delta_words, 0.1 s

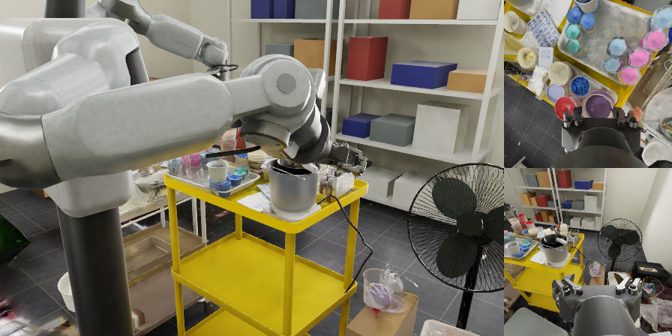R 147 263 707, 39 57 72, 89 -3 -45, 89. L -86 399 1513, 17 98 -3, -97 18 18, 66. Camera 536, 0 34 94, 100 0 0

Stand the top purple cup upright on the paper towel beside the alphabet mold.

L up 6 near 1 ccw 1 close 7
